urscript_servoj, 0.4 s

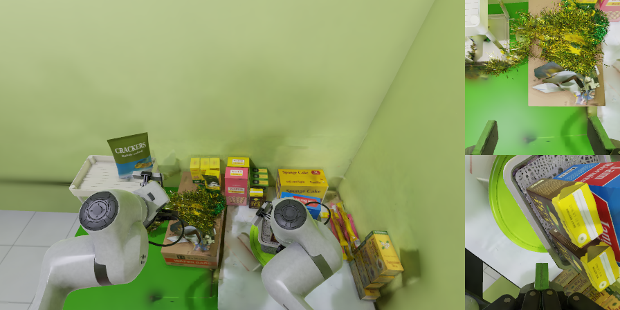R joints 17 -46 14 -159 -9 122 -20, 327 -127 303, 28 -20 -94, 76 -55 34, 1. L joints 4 -63 6 -161 3 127 10, 351 302 401, 50 1 -87, -1 -100 -2, 90. Camera -44 60 1073, 70 1 -71, 3 -100 1
servoj([0.2982, -0.8023, 0.2425, -2.7752, -0.1623, 2.1373, -0.3494]) # right
rq_move(254) # right
servoj([0.0698, -1.1060, 0.0999, -2.8102, 0.0438, 2.2250, 0.1773]) # left
rq_move(1) # left

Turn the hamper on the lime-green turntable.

servoj([0.3584, -0.5604, 0.3656, -2.6845, -0.2648, 2.1304, -0.4627]) # right
